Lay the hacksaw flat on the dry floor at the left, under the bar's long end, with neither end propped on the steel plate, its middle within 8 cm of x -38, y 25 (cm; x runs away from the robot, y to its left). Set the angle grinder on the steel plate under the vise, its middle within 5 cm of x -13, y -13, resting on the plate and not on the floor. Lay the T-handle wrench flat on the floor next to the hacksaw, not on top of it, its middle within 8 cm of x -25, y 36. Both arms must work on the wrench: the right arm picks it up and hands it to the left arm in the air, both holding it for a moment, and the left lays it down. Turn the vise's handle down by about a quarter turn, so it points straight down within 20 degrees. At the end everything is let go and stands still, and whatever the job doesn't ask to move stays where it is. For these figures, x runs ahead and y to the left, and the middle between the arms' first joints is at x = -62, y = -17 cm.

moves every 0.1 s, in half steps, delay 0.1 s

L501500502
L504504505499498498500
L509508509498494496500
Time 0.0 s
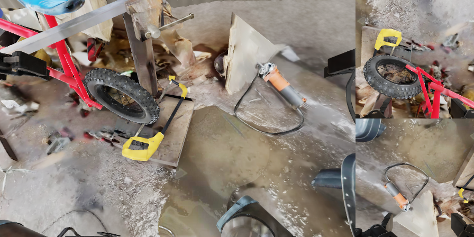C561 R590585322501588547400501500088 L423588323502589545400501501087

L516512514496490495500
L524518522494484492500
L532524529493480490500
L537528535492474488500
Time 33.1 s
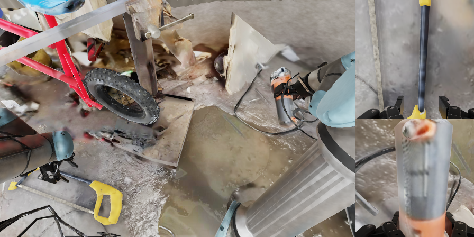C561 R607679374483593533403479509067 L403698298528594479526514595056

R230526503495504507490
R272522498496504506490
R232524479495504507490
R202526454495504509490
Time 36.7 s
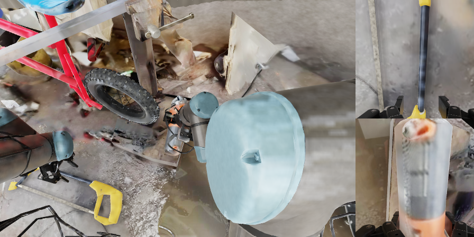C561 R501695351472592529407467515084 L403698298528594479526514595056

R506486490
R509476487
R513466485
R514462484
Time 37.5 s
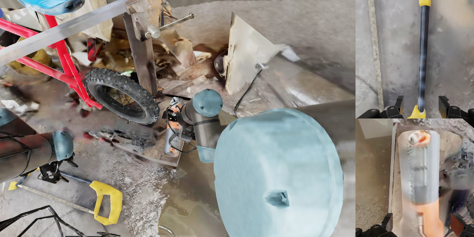C561 R503688348472592529407467515087 L403698298528594479526514595056

R512464470
R510468466
R509470464
R507478472
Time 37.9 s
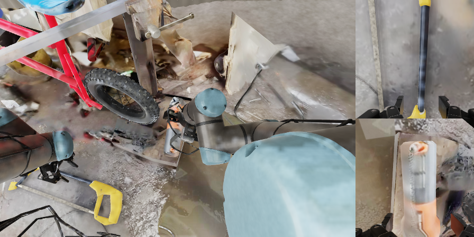C561 R504684345472592529407467515087 L403698298528594479526514595056

R506486479
R505494487
R503498492
R502500495
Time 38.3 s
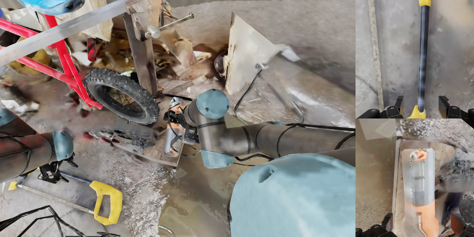C561 R504682343472592529407467515087 L403698298528594479526514595056

R502502495
R501502497
hold
hold
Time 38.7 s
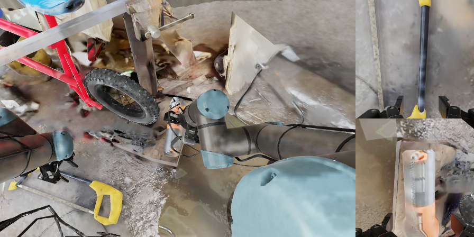C561 R505682342473592529407467515087 L403698298528594479526514595056

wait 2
R504500505
R513502518501498497500
R530502534503492496500
R550504558505488493500
R575508581507482492500
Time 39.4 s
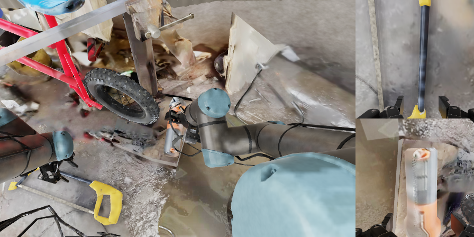C561 R507682344473592529406468514087 L403698298528594479526514595056

R600510600510476488500
R626514617511472486500
R650516629513468485500
R673518636514464482500
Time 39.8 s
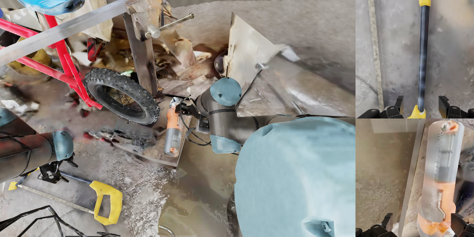C561 R519684357475592530404473503087 L403698298528594479526514595056

R694520637514462482500
R713522632515460481500
R728524625515460481500
R681520592513470485500
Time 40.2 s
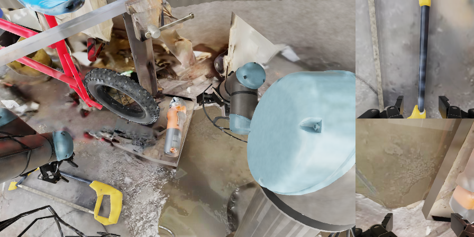C561 R542686373477592531403480486087 L403698298528594479526514595056

R687522582513470485500
R692522573513470485500
R708524570512468483500
R718524563512466483500
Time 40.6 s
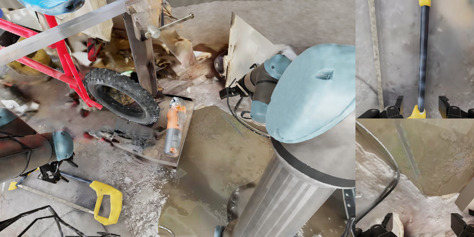C561 R565688383478592533405487472087 L403698298528594479526514595056

R715524553512468483500
R700524540513470485500
R677520529511474486500
R645518518508480489500
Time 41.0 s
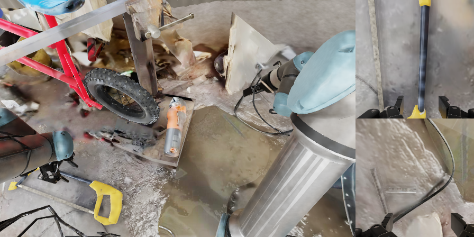C561 R587691389480591535408495461087 L403698298528594479526514595056

R606514513507484492500
R568510507504490494500
R540506505503494496500
R521504503
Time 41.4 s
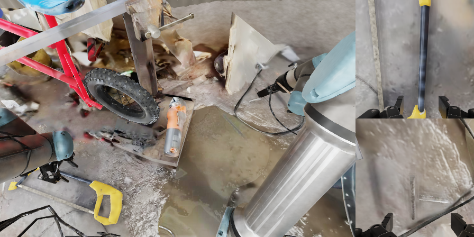C561 R602693390481591536411500454087 L403698298528594479526514595056

R510502502
R505502502
hold
hold
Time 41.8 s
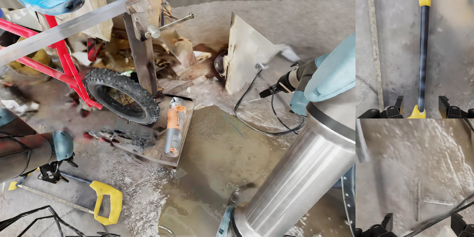C561 R604693391481591537412500453087 L403698298528594479526514595056

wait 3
R504508494495500498473
R508518489491500495473
R512528483488498493460
R515534480485498492460
